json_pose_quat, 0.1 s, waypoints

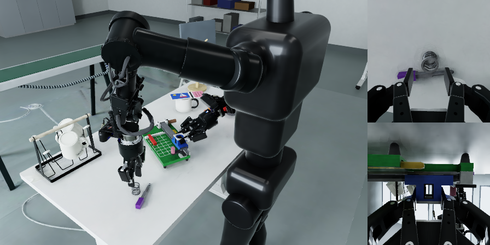R 300 61 72, 43 82 -38, -89 46 -2, 40. L 286 329 64, 0 0 -100, 29 -96 0, 49. Camera -257 801 704, 50 -69 -52, -81 -59 0
{"right": {"position": [0.300, 0.061, 0.072], "rotation": [0.481, -0.437, 0.706, 0.281], "gripper": 0.040}, "left": {"position": [0.286, 0.329, 0.064], "rotation": [0.002, -0.989, -0.149, -0.001], "gripper": 0.049}}

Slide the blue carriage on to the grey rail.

{"right": {"position": [0.298, 0.061, 0.071], "rotation": [0.478, -0.438, 0.707, 0.282], "gripper": 0.037}, "left": {"rotation": [-0.001, -0.990, -0.144, -0.002], "gripper": 0.050}}
